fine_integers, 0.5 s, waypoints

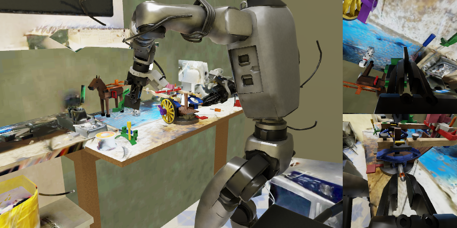R 203 -51 47, 34 86 -37, 93 -37 0, 13. L 291 197 91, 29 4 -96, -42 90 -9, 6. Camera -363 749 302, 64 -71 -29, -74 -67 0
20318,-5065,4674,-18075,-12185,-12225,1261,29063,19693,9054,-6359,27724,-369,600

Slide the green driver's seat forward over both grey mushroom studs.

20331,-5078,4678,-18078,-12176,-12248,1266,22781,14913,15533,-11377,30774,-5777,0
